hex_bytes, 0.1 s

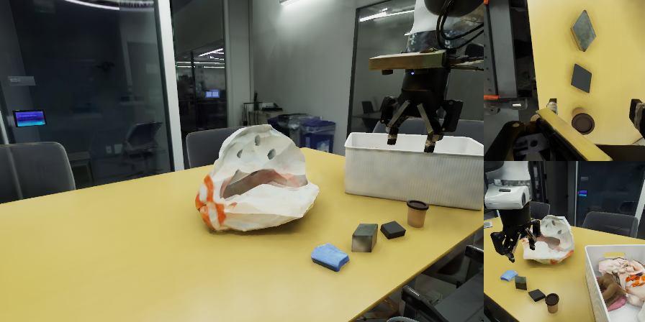R 345 129 551, -10 99 -2, -47 -3 88, 71. Camera 343, -1 26 97, 100 3 0

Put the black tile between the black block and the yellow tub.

7FD7FB8038077F87FD2C2
